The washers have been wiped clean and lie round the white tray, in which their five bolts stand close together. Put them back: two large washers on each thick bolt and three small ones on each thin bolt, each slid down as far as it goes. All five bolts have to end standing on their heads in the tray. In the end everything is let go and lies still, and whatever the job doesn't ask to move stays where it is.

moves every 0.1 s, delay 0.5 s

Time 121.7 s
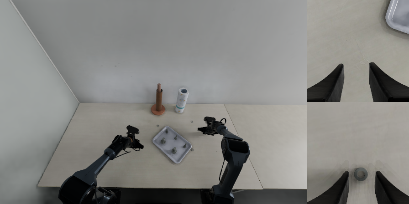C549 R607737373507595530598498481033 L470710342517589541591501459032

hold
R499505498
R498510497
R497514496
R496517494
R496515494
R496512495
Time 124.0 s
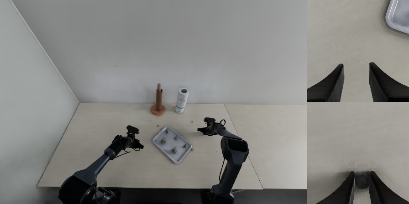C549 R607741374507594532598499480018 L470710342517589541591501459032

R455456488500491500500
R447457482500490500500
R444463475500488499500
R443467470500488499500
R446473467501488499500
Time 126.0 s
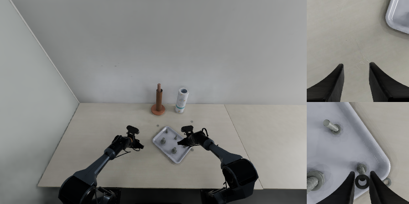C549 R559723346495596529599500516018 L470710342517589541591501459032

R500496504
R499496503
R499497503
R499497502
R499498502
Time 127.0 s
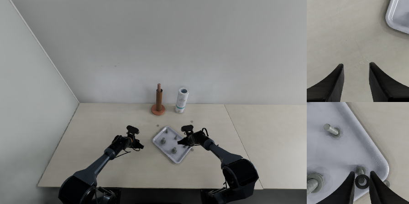C549 R559722347495595531599499517018 L470710342517589541591501459032

R500504498
R500505498
R500506497
R501507496
R501507495
R502506495
R502506495
R502506495
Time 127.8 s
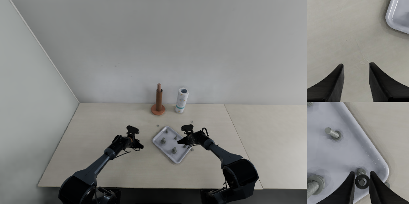C549 R559721348495594533599500516018 L470710342517589541591501459032

R502506495
R501505496
R501504497
R500503499
R500502499
hold
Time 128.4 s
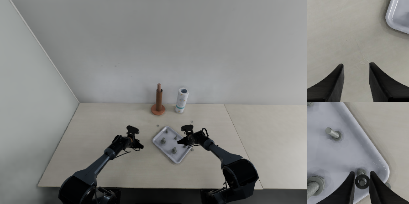C549 R559722348495594533599500516018 L470710342517589541591501459032

hold
hold
hold
R501501499
R501503498
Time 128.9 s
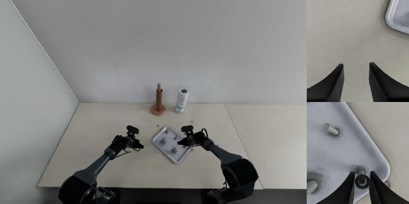C549 R559723347495595532599499516018 L470710342517589541591501459032

R501504498
R500504499
R500504499
R500504500
R500504500
R500504500
R500505500
R500505500
R500505500
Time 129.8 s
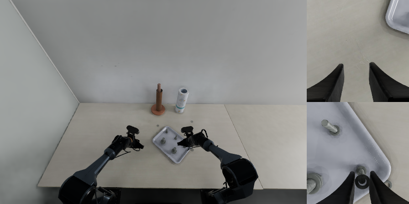C549 R559725346495595532599499516018 L470710342517589541591501459032

R500504500
R500506501
R500507501
R500507501
R500507500
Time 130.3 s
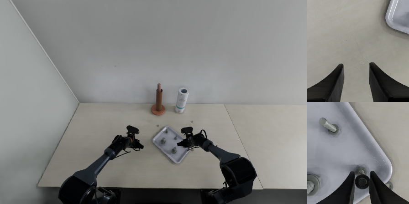C549 R559726346495595532599499516018 L470710342517589541591501459032

R500508500
R500507500
R500507500
R500508500
R500507500
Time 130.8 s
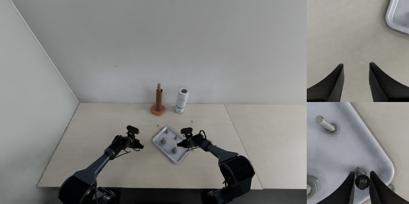C549 R559729346495595532599499516018 L470710342517589541591501459032

R500504500
hold
hold
hold
R500500500500499500515
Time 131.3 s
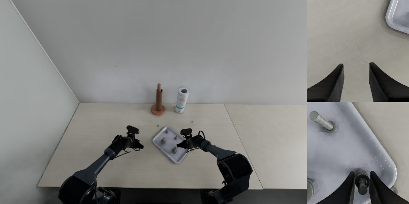C549 R559732346495595532599499516018 L470710342517589541591501459032

R500500500500499500515
R500492500500500500509
R500484499
R503466495498506500500
R505451492497511501500
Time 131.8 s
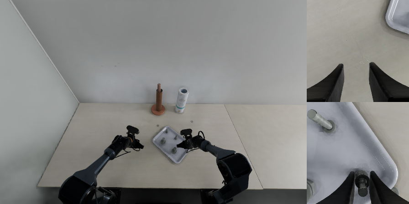C549 R559733346495595532599499516021 L470710342517589541591501459032

R510451487494522503500
R515460481492530504500
R517478480490536504500
R520491483490540503500
R520506487491541502467
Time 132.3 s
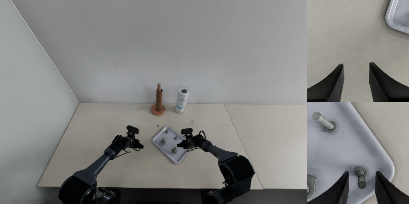C549 R560727345496595531599499514033 L470710342517589541591501459032

R519516490492540501467
R516528493492535500482
R515538493492531499500
R511538496495522499500
R508534499498514499500
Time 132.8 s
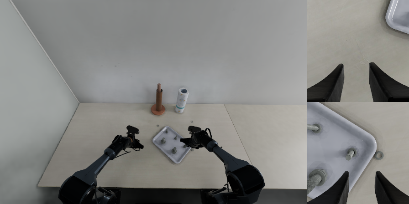C549 R565717338503598520596503471026 L470710342517589541591501459032

R505524501499508500500
R504516501500504500500
R504508500
R503504500
R503501499
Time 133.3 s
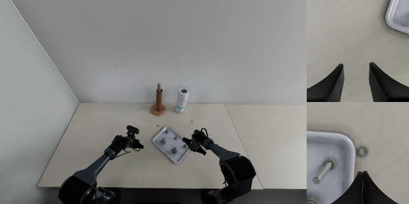C549 R569730336510599508575498434000 L470710342517589541591501459032

R504501499
R504500499
R503500499
R503500499
R502500499
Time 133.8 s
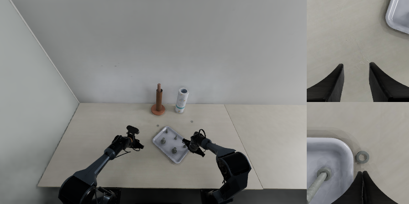C549 R570735336510599508572498431000 L470710342517589541591501459032

hold
hold
hold
R504501503
R507502508
R508503511
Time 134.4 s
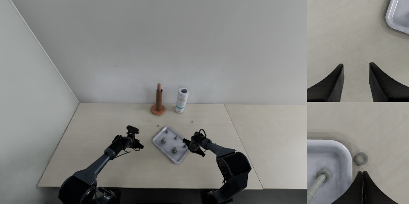C549 R571735336511599508572498430000 L470710342517589541591501459032

R507503514
R504505513
R502507510
R499509509
R498509508
R498509506
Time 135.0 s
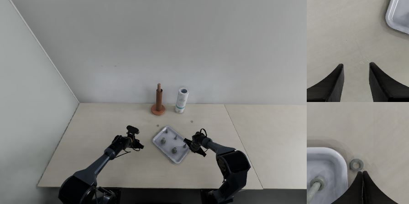C549 R573737337511599506571496429000 L470710342517589541591501459032

R498508505
R499506503
R499505502
R499505501
R500505500
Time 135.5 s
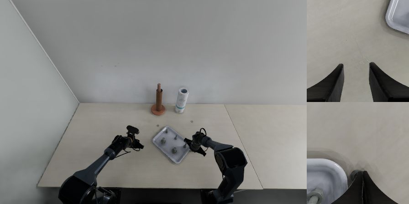C549 R575740339511599506571497430000 L470710342517589541591501459032

R502505497
R504505494
R507505490
R510505487
R511506484
R511506483497499499500
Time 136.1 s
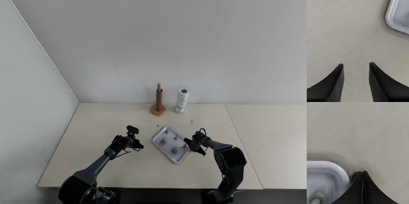C549 R574740339511599508571498430000 L470710342517589541591501459032

R509506484496499499500
R507505485496499499500
R505502487496499499500
R504498489496499499500
R502493491498494498514
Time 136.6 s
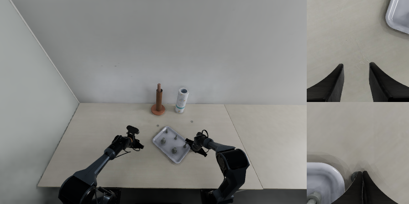C549 R576740339510599512571501430000 L470710342517589541591501459032

R501488492500489497507
R499486498506474495515
R496486504510461493511
R494491506512456493522
R493494510514458496516
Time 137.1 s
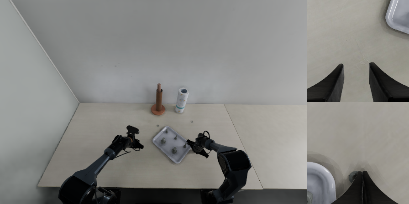C549 R578740336510599510571500430002 L470710342517589541591501459032

R493496509511469498508
R494497508509479499500
R496496507506490500500
R497496505504495500500
R498495505503497500500
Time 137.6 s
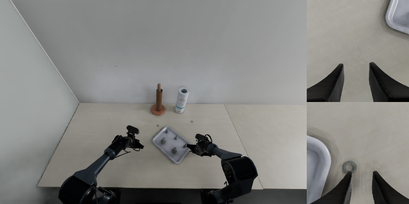C549 R579737334511597521593497462029 L470710342517589541591501459032

R498496504503498501500
R498496504503498501500
R498496504
R498497503
R498498502
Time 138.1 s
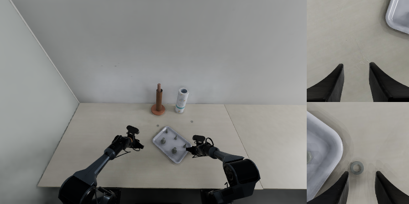C549 R577737335507595529599498484033 L470710342517589541591501459032

R499499501
hold
hold
R501501499498496499500
R503501498496490498500
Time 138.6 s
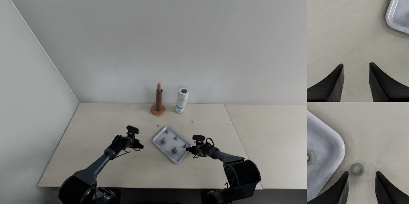C549 R577736336506595532599498486033 L470710342517589541591501459032

R504503496493478497500
R504503495491469497500
R500503497492461499500
R496502499494457501500
R493501502498458503500
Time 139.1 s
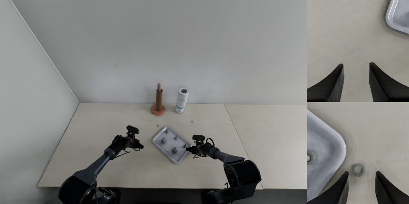C549 R577736336505595532599498489033 L470710342517589541591501459032

R491499505500462505500
R491499506502469505500
R491498507503474505500
R492500505503481504500
R494501504502487503500
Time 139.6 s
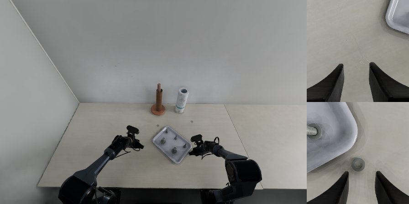C549 R578737335493597524594498534033 L470710342517589541591501459032

R496501502500493502500
R497501501499496502500
R497501501
R497501500
R496501500
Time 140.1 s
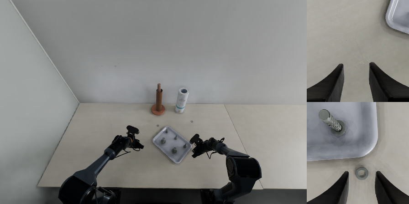C549 R576736338479595524575499567033 L470710342517589541591501459032

R497500500
hold
hold
hold
hold
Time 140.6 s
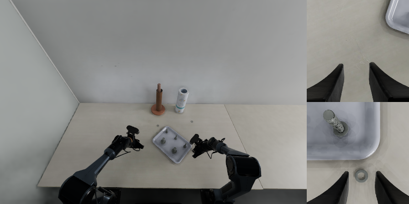C549 R575736338477594524571499570033 L470710342517589541591501459032

R501505499
R503509498
R503512498
R504513497
R504512497
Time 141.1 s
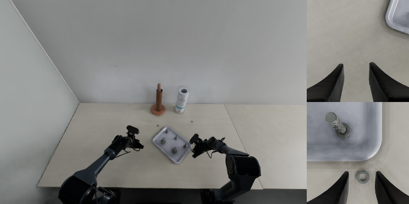C549 R575736338476594523571501570033 L470710342517589541591501459032

R504509497
R504506498
R503504498
R503503497500501498493
R503503497500501498493
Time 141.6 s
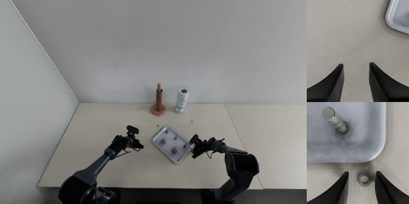C549 R574739338474594522571503571033 L470710342517589541591501459032

R503503497
R502503497
R502503497
R502502497
R501502497500500499489
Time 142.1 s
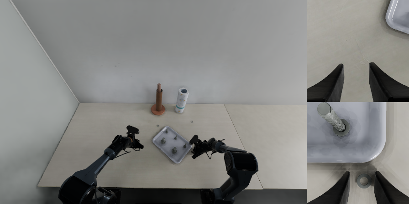C549 R575740338475594523571502571029 L470710342517589541591501459032

R501501497500500499489
R500500496499500500494
R499500496
R498490496500499502500
R499480496
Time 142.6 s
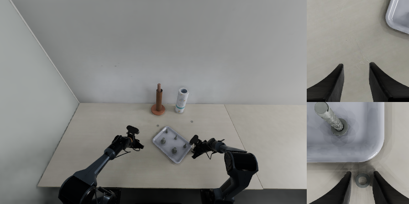C549 R575740338476594524571501570024 L470710342517589541591501459032

R491458499499504503500
R484441502498509504500
R476438509496520501500
R480456509497518499500
R476460512496527497500
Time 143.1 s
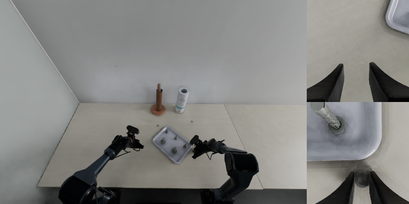C549 R576740338477594524572500569019 L470710342517589541591501459032

R475469516498530497500
R472473522502534497500
R477490521504528498500
R482506519505521499500
R489512515504512500500
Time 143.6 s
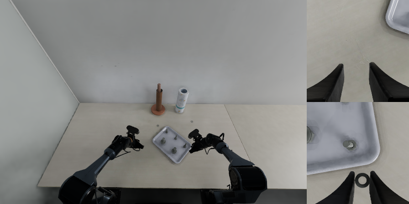C549 R569722339480595524584504554019 L470710342517589541591501459032

R493510512504506500500
R497504507503501500500
R498501505
R498498504
R498497504
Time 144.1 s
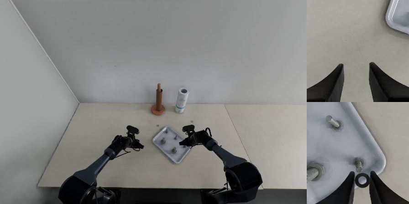C549 R560720345495596528598500519019 L470710342517589541591501459032

R499497504
R499497504
R499497503
R499497503
R499497503
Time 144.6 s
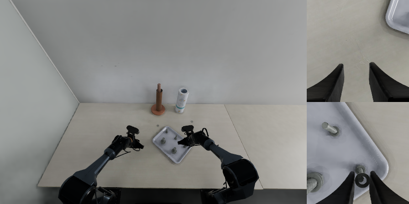C549 R560722346496595530599499516019 L470710342517589541591501459032

R499497503
R499497502
R499498502
hold
hold
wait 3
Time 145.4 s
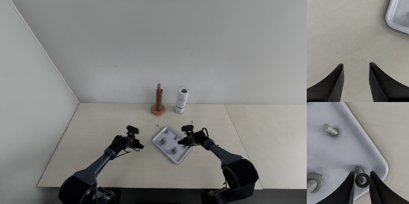C549 R559722347496595531599499516019 L470710342517589541591501459032

R499502498
R499503497
R499504496
R500505495
R501506495
R502505495
R502504496
R502504495
R502504495
R502503496
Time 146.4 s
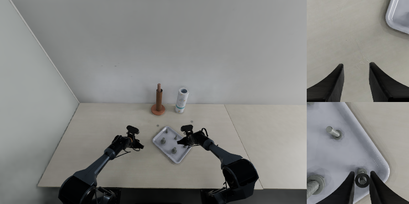C549 R558722347495594532599499517019 L470710342517589541591501459032

R501502498
hold
hold
hold
R500501499
